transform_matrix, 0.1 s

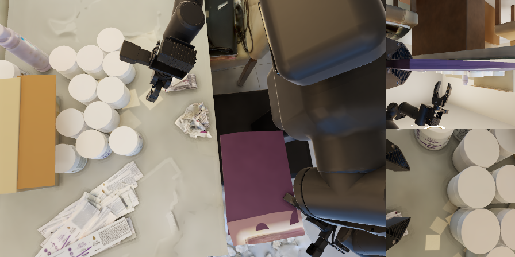R 367 -119 137, 39 -2 -92, -26 -96 -9, 73. L -85 299 15, 77 -63 0, 0 0 100, 10. Camera 249 165 880, -1 -17 -99, -100 7 0
right matrix: 0.883 -0.256 0.394 0.367 -0.271 -0.962 -0.019 -0.119 0.384 -0.090 -0.919 0.137; gripper: 0.073
left matrix: 0.633 0.002 0.774 -0.085 0.774 0.004 -0.633 0.299 -0.004 1.000 0.001 0.015; gripper: 0.010

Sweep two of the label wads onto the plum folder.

right matrix: 0.896 -0.331 0.296 0.347 -0.338 -0.941 -0.029 -0.102 0.288 -0.074 -0.955 0.125; gripper: 0.064
left matrix: 0.624 -0.001 0.782 -0.090 0.782 0.000 -0.624 0.286 0.001 1.000 0.000 0.014; gripper: 0.000
